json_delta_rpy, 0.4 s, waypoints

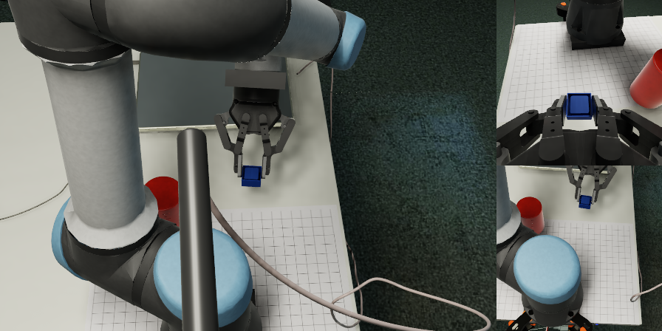R 256 -74 93, -70 9 -70, 12 99 1, 31. Camera -338 -38 918, 58 -3 -81, -5 -100 0

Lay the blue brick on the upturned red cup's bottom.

{"arm": {"position": {"x": -18.3, "y": 80.1, "z": 79.2}, "rotation": {"roll": -0.3, "pitch": -0.3, "yaw": 3.5}, "grip": 0.00}}
